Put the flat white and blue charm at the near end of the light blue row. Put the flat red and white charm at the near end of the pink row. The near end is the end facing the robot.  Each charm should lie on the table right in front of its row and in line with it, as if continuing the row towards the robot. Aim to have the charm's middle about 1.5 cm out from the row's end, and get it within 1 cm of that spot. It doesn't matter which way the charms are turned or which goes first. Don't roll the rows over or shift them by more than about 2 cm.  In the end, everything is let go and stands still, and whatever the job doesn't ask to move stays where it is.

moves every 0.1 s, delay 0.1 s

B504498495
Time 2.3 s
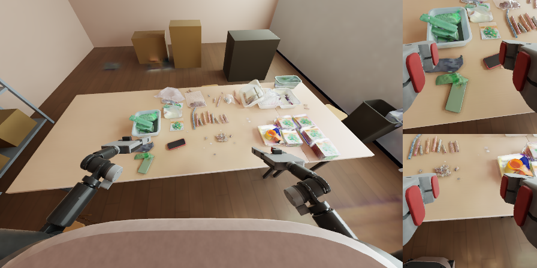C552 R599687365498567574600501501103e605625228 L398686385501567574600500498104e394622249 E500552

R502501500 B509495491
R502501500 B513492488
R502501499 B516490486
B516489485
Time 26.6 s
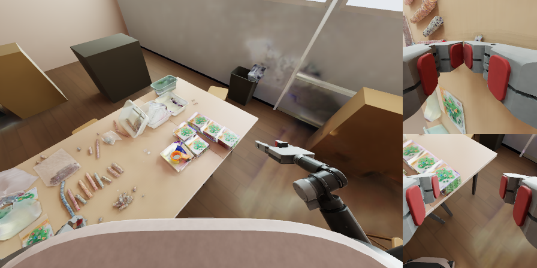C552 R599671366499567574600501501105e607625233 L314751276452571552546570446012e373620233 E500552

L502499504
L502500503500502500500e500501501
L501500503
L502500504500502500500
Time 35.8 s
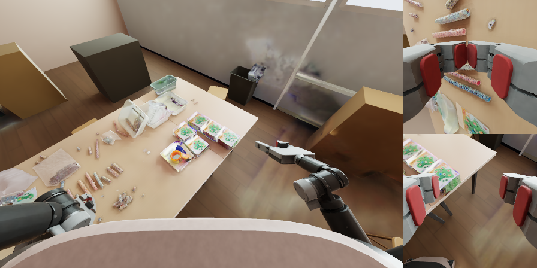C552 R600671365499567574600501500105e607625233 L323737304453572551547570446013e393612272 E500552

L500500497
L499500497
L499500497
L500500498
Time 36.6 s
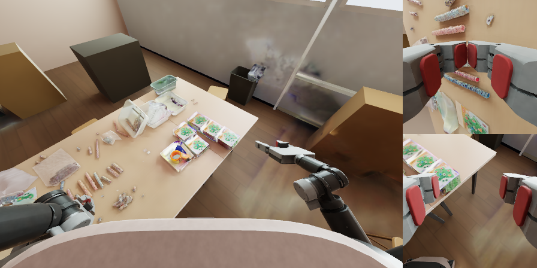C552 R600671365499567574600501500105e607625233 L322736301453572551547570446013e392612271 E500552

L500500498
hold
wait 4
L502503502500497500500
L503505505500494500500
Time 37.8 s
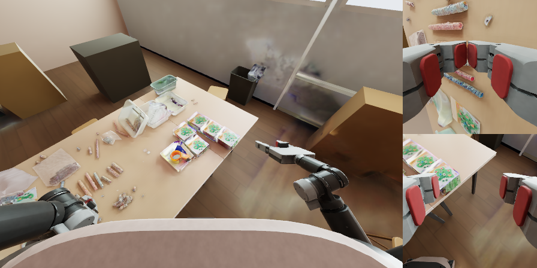C552 R600671365499567574600501500105e607625233 L323739302447572545553570452013e395611273 E500552

L503502504
L503502504
L502503503
L502503503
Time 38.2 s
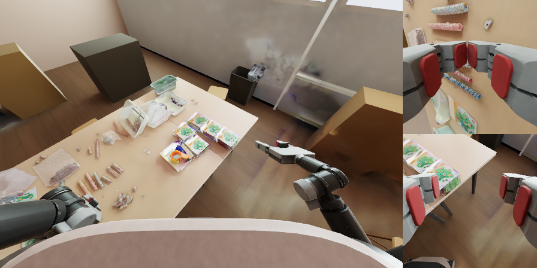C552 R600671365499567574600501500105e607625233 L325739304446572544554570453013e396611273 E500552

L502503503
L502503503
L501503503
L501502502
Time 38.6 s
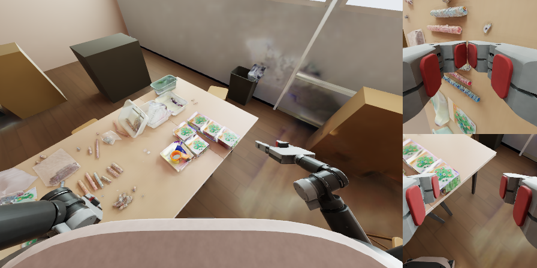C552 R600671365499567574600501500105e607625233 L325741305446572544554570453013e396612273 E500552

L501502502
L502502503
L502502503
L502502502
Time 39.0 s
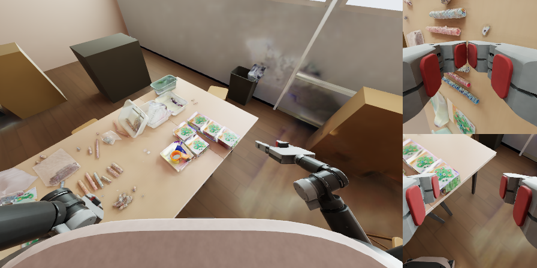C552 R600671365499567574600501500105e607625233 L326741306446572544554570453013e396612273 E500552

L501502502
L501502502
L502502503
L502502503
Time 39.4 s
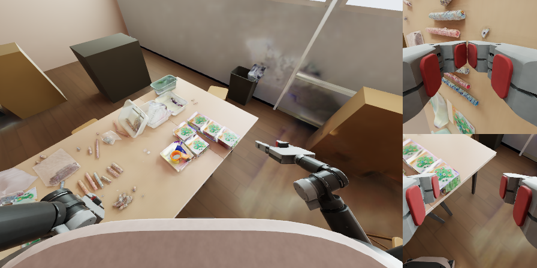C552 R600671365499567574600501500105e607625233 L326742306446572544554570453013e396612272 E500552

L501502502
hold
hold
hold
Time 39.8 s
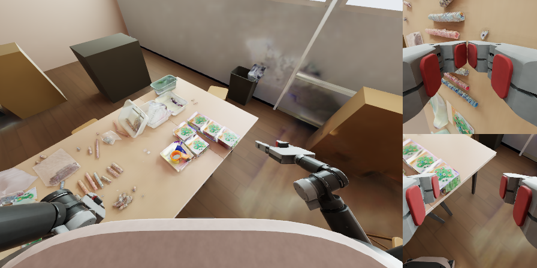C552 R600671365499567574600501500105e607625233 L327742307446572544554570453013e396612272 E500552

hold
L502503503
L504505506
L504506506
L504506506
L503505505
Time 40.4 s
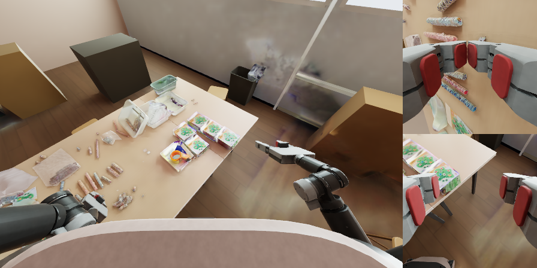C552 R600671365499567574600501500105e607625233 L329745309446572544554570453013e396613271 E500552

L500505503
L498505502
L497505501
L497504502
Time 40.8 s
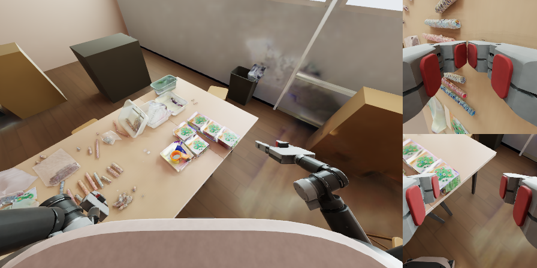C552 R600671365499567574600501500105e607625233 L328746310446572544554570453013e395615269 E500552

L498504501
L499503501
L499503501
L498503501
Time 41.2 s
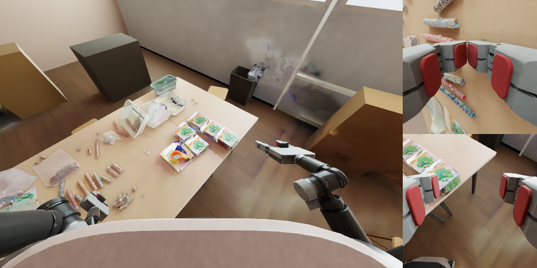C552 R600671365499567574600501500105e607625233 L327748311446572544554570453013e393616267 E500552

L498503500
L498503500
L499502501
L499502501
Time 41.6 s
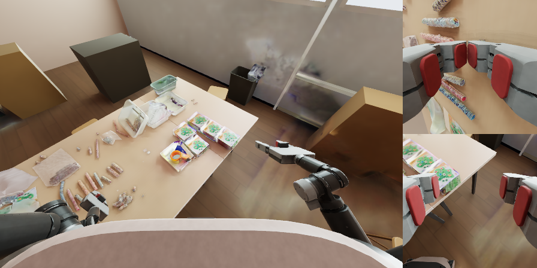C552 R600671365499567574600501500105e607625233 L327748311446572544554570453013e392616265 E500552

L499503501
L499504501
L499503500
L499503500
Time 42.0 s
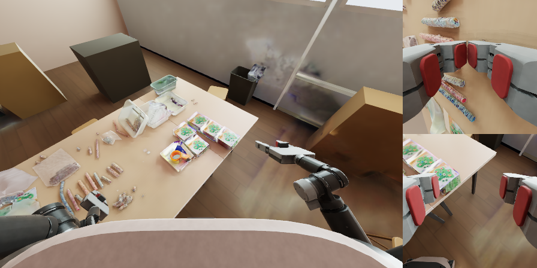C552 R600671365499567574600501500105e607625233 L326749312446571545554570454013e391617263 E500552

L500503500
L501504499
L500503500
hold
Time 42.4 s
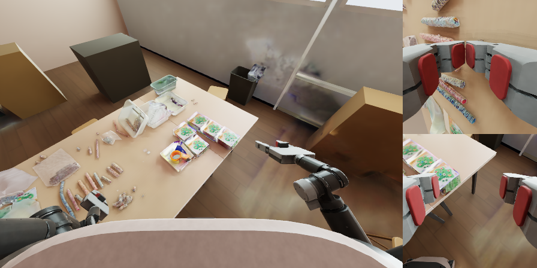C552 R600671365499567574600501501105e607625233 L325750312446571545554570454013e389618261 E500552

hold
hold
hold
L500500503500497500500
L500500507500495500500
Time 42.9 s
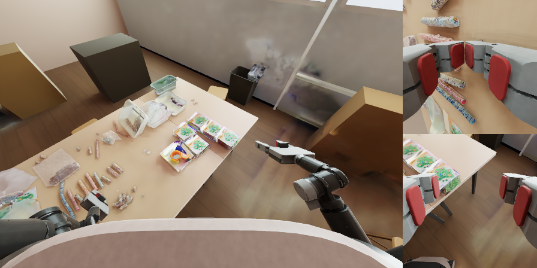C552 R600671365499567574600501500105e607625233 L325750312445571543554570454013e389618261 E500552

L501500509500496499500
L501500508500497499500
L499500507500496500500
L500501507500496500500
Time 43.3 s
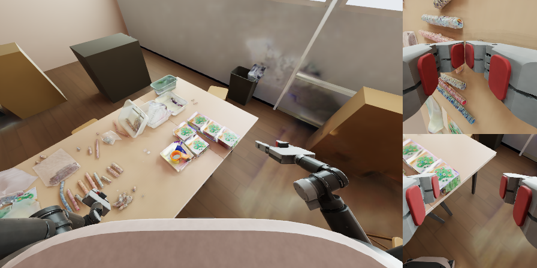C552 R600671365499567574600501500105e607625233 L325750316443571540558570458013e389618261 E500552

L501502505
L501501505500498500500
L501501505500497500500
L501501505
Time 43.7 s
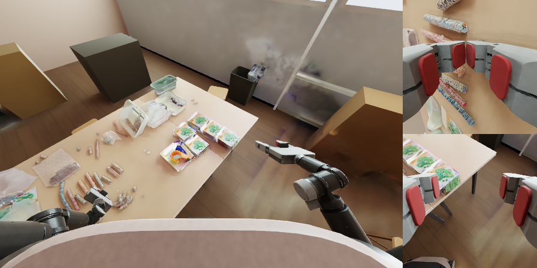C552 R600671365499567574600501500105e607625233 L324749317441571537559570460012e389618261 E500552

L501502504
L501501503500499500500
L501501504500498500500
L500501504
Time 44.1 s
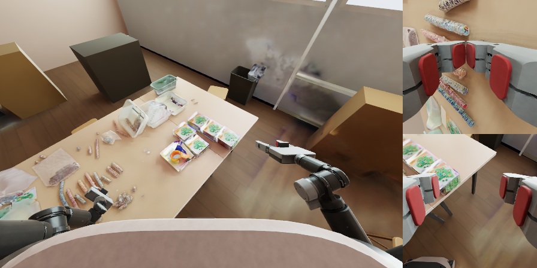C552 R600670365499567574600501500105e607625233 L324749318440571536560570461013e390618262 E500552

L501502504500498500500
L501501503
L501501503
L500501503500499500500
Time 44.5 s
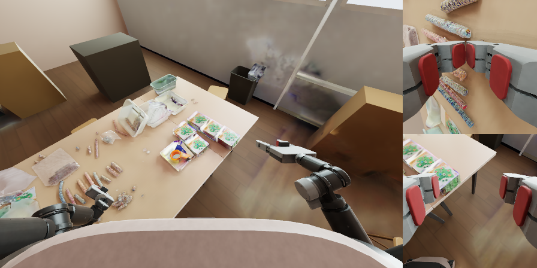C552 R600669365499567574600501500105e607625233 L324747320439571535561570463012e392618264 E500552

L500501503500498500500
L501502503
L501501503500498500500
L501501503
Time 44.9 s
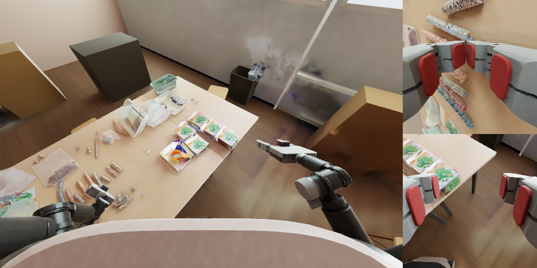C552 R600668365499567574600501500105e607625234 L324747321439571534562570464012e392617265 E500552

L501501503
hold
hold
hold
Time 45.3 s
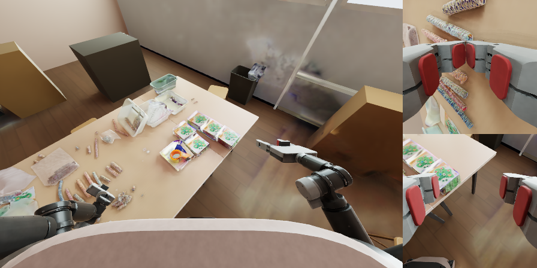C552 R600668365499567574600501500105e607625234 L324746322438571533562570465013e393617266 E500552

hold
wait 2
L501501501
L501501503
L500500503
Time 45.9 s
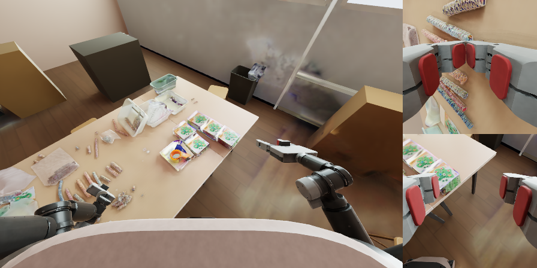C552 R600668365499567574600501500105e607625234 L324746322439571533562570465013e393617266 E500552

L499499502
L498499501
L498498501
L498497501
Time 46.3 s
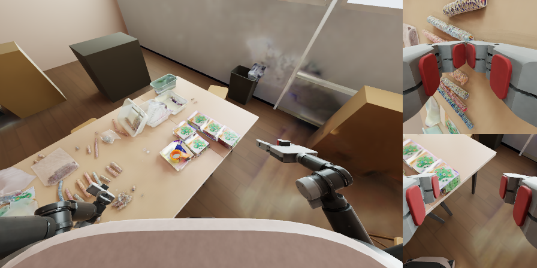C552 R600668365499567574600501500105e607625234 L324746322438571533562570464013e392617266 E500552

L498497501e492499497
L499495501e490497494
L499494500
L499489499
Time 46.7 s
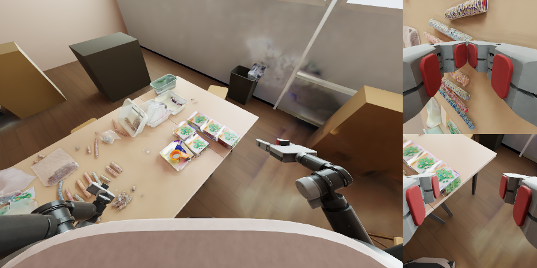C552 R599667366498567575600501501105e607625234 L323745322438572533562570464013e391616267 E500552

L501486499
Re499483492 L504490499e493493485
Re499475489 L503489500e485497467
Re498474490 L493482494502496500500e493490477
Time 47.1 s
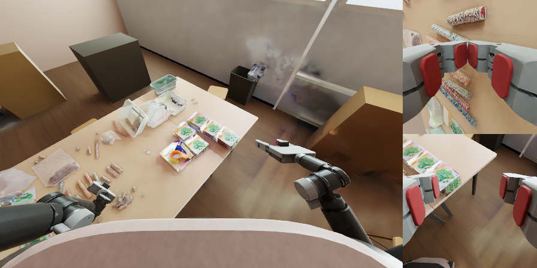C552 R599671366498567574600501501105e607626233 L325745323440572533563569464013e392614270 E500552

L496484493
R499503500 L502485497
R500506500e498477491 L503486497e498487488
R500506500e497470489 L502485498e494492471
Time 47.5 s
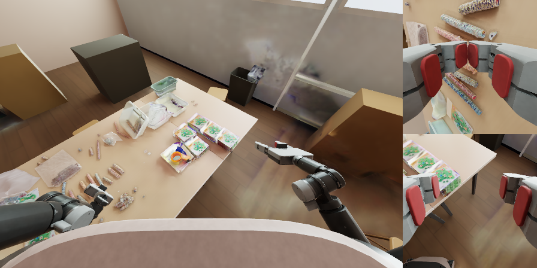C552 R599675366498567574600501501105e607624231 L328744322441573533563568463013e391613269 E500552

R500504499e497475492 L488484494502497502500e497495476
R500503499e497478494 L496489493
R500505500e497478494 L504489495
R500507499 L505487494
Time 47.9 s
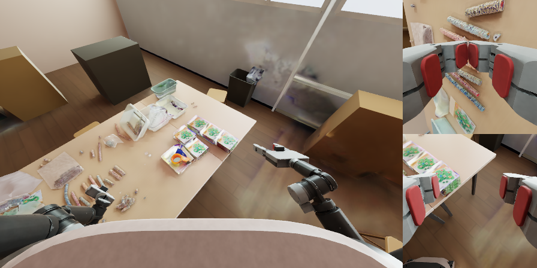C552 R599682366499567574600501501105e606625229 L325747319439572533563570465013e390618262 E500552

R499506499 L503486494
R499507499 L503487493
R500507499 L502486493e471513444
R499507499e501506500 L502486493e468520435
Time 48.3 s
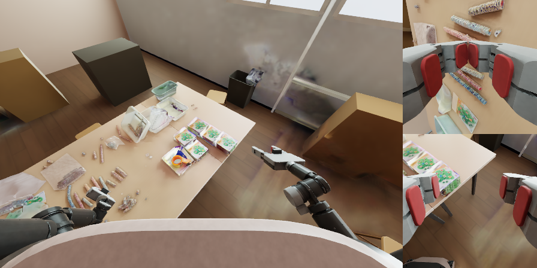C552 R600687365499567574600501500105e605625228 L327747319439571535561570464013e389619257 E500552

R500509501 L499488487e476514449
R499506500 L496491490e489503477
L500499497
hold
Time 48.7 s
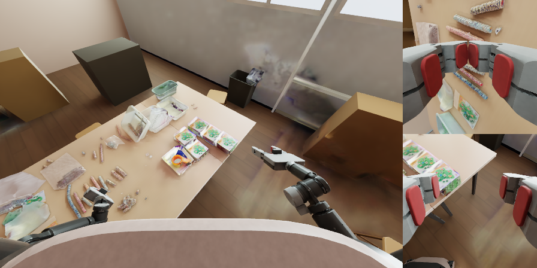C552 R599687366499567574600501501105e605625228 L327742315439571534562570465013e382622244 E500552

hold
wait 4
L495501493500497500500e500500499
L485501476501489499500e502501496
L473502452502478498500e505502492
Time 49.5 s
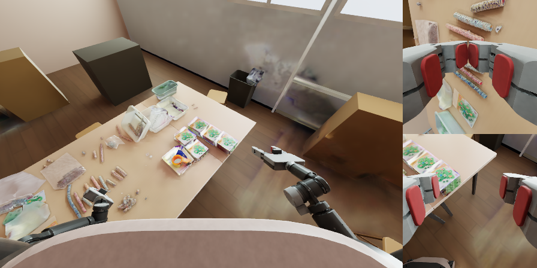C552 R599687366499567574600501501105e605625228 L323742311437571530565570470013e383622243 E500552

L466504425502468498500e508503490
L470506401502462498500e510503489
L481508382501458498500e511503486
L496508370500456499500e513503486
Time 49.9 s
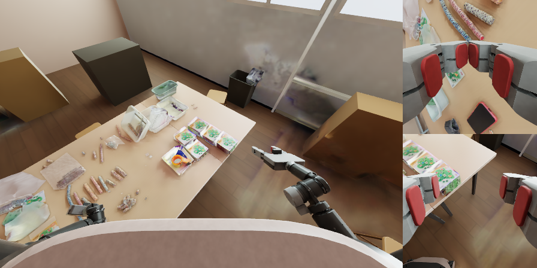C552 R599687366499567574600501501105e605625228 L311744271432573495572568510013e386623238 E500552

L513505370499457500500e514502487
L527503378497460500500e513502488
L535501395497465500500e512501490
L534499422497474500500e510501491
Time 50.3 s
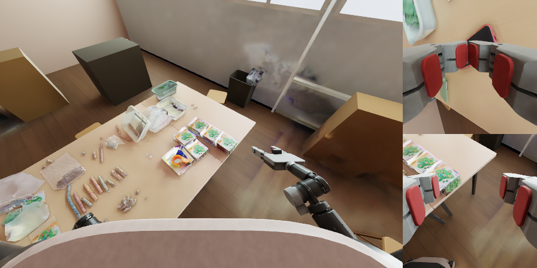C552 R599687366499567574600501501105e605625228 L320745220446572456555569547013e391623234 E500552

L524499454498485500500e506500494
L510500483499494500500e503500497
L502500497
hold
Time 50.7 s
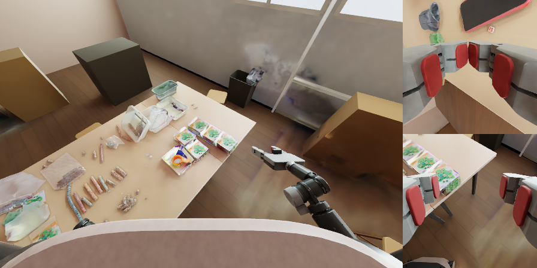C552 R599687366499567574600501501105e605625228 L327745208453571447548570552013e393624232 E500552

hold
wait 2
L498506499
L496512499501501499500
L494513499
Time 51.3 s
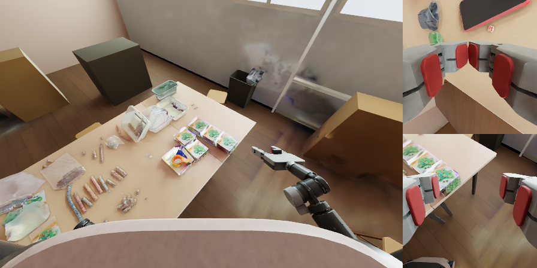C552 R599687366499567574600501501105e605625228 L326748208453572448549570552013e392623235 E500552

L495512498
L496506500
L496505501
L497508500
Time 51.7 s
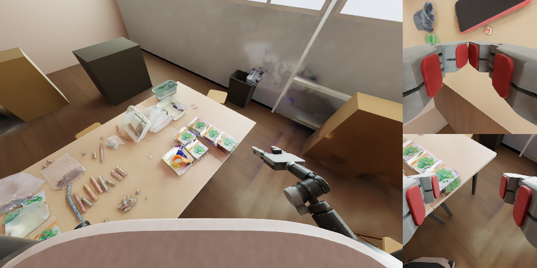C552 R599687366499567574600501501105e605625228 L325752207454572448549569553013e389623242 E500552

L496508500
L495507500
L497509499
L497507499
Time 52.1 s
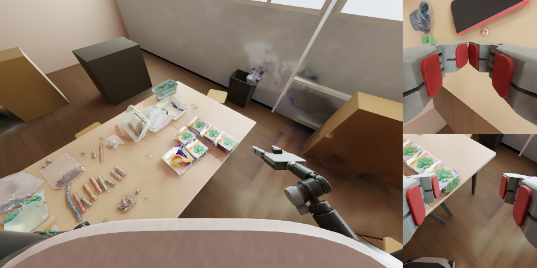C552 R600686365499567574600501500105e605625228 L323753208453572449549569553013e388622247 E500552

L498506500
L497504500
R501498500 L497505500
L499507499
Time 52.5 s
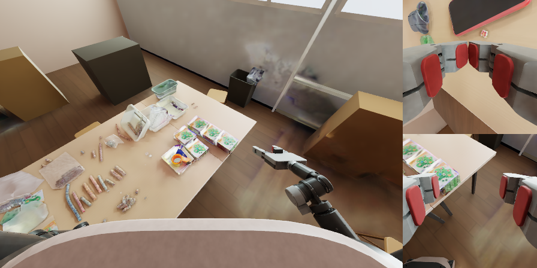C552 R600685365499567574600501500105e606625229 L323753207453572449549569553013e387622247 E500552

L498505499
L499505500
L498503500
L498503500
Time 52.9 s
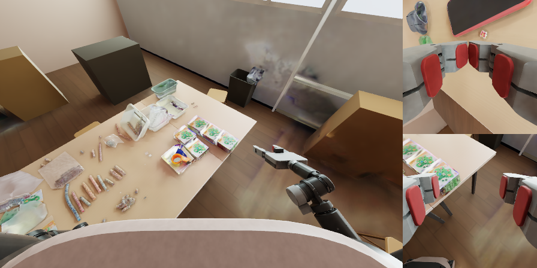C552 R600684365499567574600501500105e606625229 L322753207453572449549569553013e386622247 E500552

L498503499
L500505499
L499503499
L498503500
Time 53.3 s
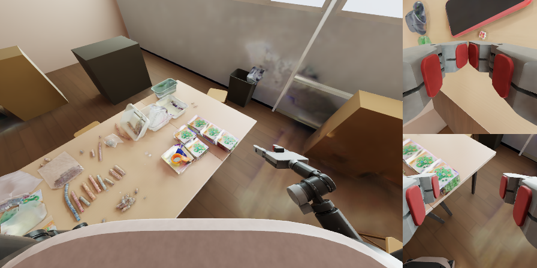C552 R600682365499567574600501500105e606625229 L322753207453572449549569553013e385622247 E500552

L498503500
L499504500
L499503500
L499504500
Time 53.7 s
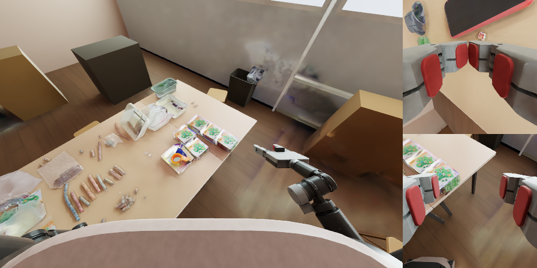C552 R600681365499567574600501500105e606625229 L321753207453572449549569553013e385622247 E500552

L499503499
L500503499
hold
hold
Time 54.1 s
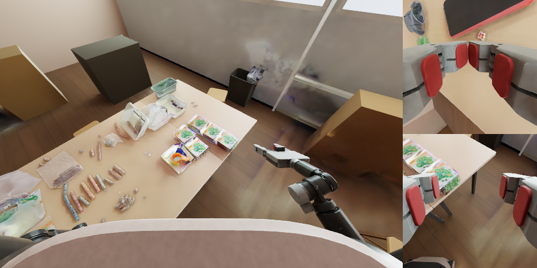C552 R600680365499567574600501500105e606625229 L321753206453572449549570553013e384622247 E500552

hold
hold
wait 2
L497503500
L495505500
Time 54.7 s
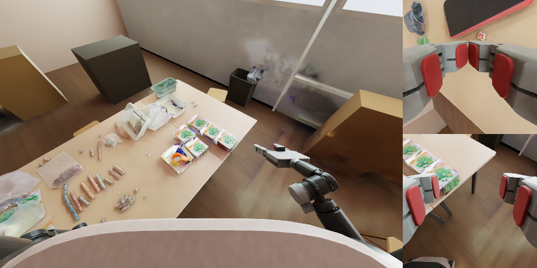C552 R600679365499567574600501500105e606625230 L320753206453572449549570553013e384622247 E500552

L494505500
L494504500
L496505500
L496504500
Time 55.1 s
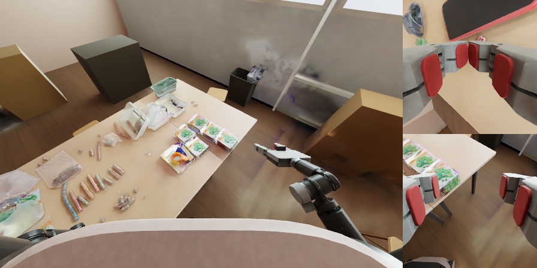C552 R600678365499567574600501500105e607625230 L318753206453572449549569553013e383621247 E500552

L496504500
L497502500
L499503499
L499503498
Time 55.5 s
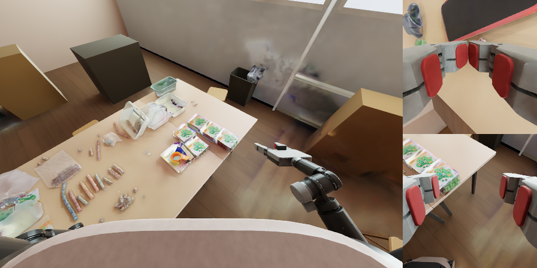C552 R600677365499567574600501500105e607625231 L317752206453572449549569553013e382622247 E500552

L498503498
L499503498
L499503499
L499502500
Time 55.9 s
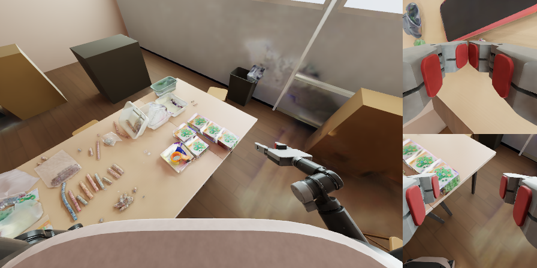C552 R600676365499567574600501500105e607625231 L317752206453572449549569553013e382622247 E500552

L499503499
L499503498
L499504498
L499503498
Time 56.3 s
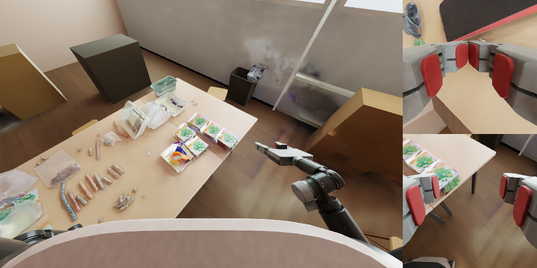C552 R600675365499567574600501500105e607625231 L316752205453572449549570553013e381621247 E500552

L499502499
L499502500
L500503501
L500504501
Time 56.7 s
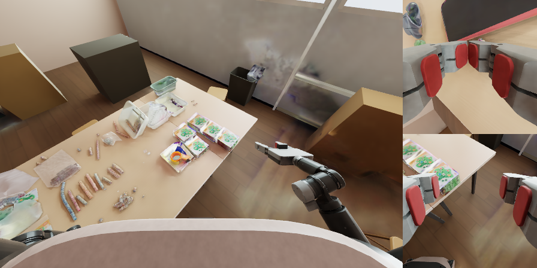C552 R600674365499567574600501500105e607625231 L315752204453571448548570553012e381621247 E500552

L500503500
hold
hold
hold
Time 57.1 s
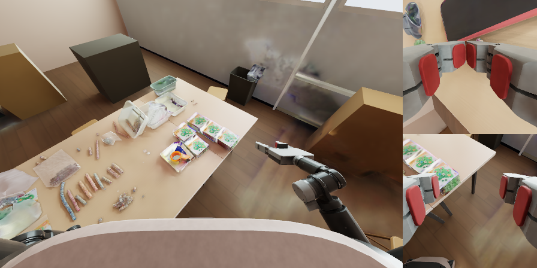C552 R600673365499567574600501500105e607625232 L315751204452571448548570553012e381621247 E500552

hold
L502502501
L503504501
L507503504
L511502506
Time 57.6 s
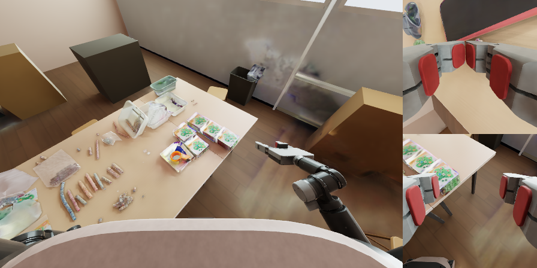C552 R600673365499567574600501500105e607625232 L316752204452571448548570553012e381621247 E500552

L513502508
L509502505
L509502506
L510501508
